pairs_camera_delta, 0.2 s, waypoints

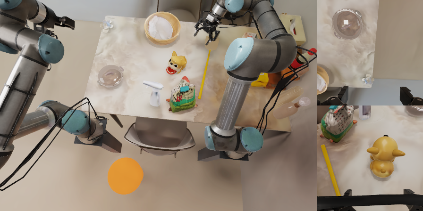R 260 -404 1118, -39 63 67, -74 -65 18, 88. L -426 -353 806, 2 -14 99, -100 -7 1, 88. Camera 1069, 1 -35 -94

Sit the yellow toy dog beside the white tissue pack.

R: position x=-80 y=+51 z=+20 rotation rx=-6.6 ry=-0.9 rz=+6.1
